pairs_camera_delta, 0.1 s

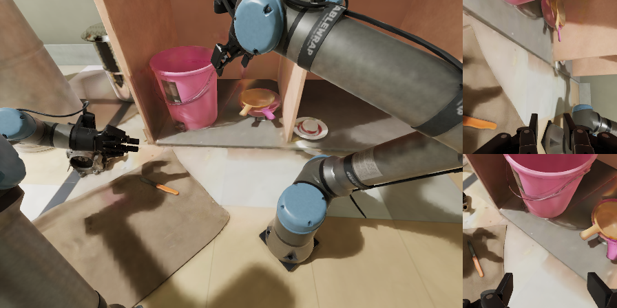R 0 -253 635, -25 33 91, 82 -43 38, 87. L -330 -30 726, 90 11 41, 38 -64 -66, 34. Camera 692, -3 -69 -72

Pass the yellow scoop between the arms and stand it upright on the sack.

L: position x=+22 y=+3 z=+2 rotation rx=-3.1 ry=-2.6 rz=+16.7 grip=+1
